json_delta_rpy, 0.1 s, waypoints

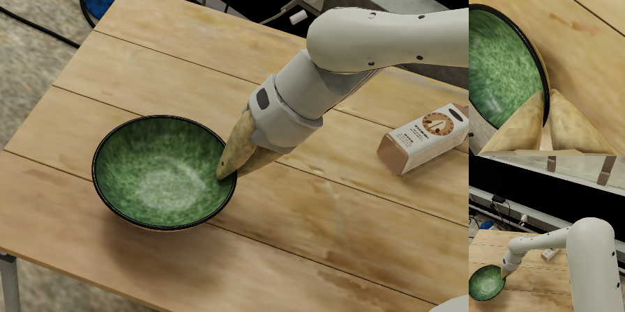R 465 209 58, -22 47 -86, 35 -78 -52, 9. Camera -151 168 853, 63 3 -78, 19 -98 11

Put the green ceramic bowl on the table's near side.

{"arm": {"position": {"x": -0.8, "y": -144.8, "z": -6.4}, "rotation": {"roll": -0.4, "pitch": 0.0, "yaw": -8.5}, "grip": 0.00}}
